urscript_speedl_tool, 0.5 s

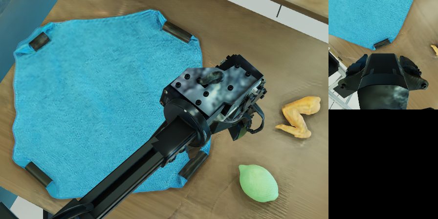R 56 591 184, -10 99 -6, 90 11 41, 56. Camera 710, 0 94 35, 100 0 0

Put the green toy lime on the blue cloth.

speedl(in_tool([-0.074, 0.064, 0.034, -0.14, 0.00, -0.43]), a=5)
rq_move(0)
